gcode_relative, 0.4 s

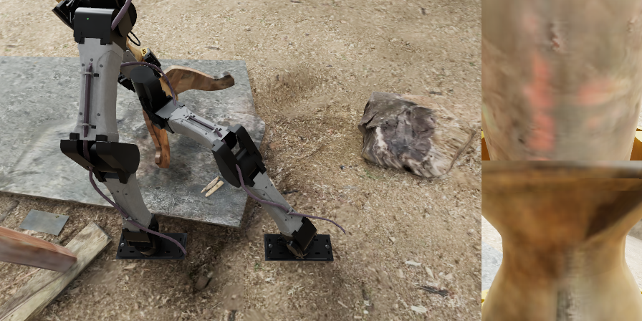R 486 285 319, 88 46 10, 41 -85 32, 73. L 460 341 514, 59 80 -12, 80 -55 24, 79. Camera -157 -47 838, 49 0 -87, 1 -100 0

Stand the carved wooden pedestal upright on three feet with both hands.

T1 G91 G1 X0.7 Y-35.5 Z-2.4 A10.9 B4.4 C-0.1 S32.1
T2 G91 G1 X22.9 Y-66.6 Z-5.8 A9.4 B4.0 C-1.6 S37.2
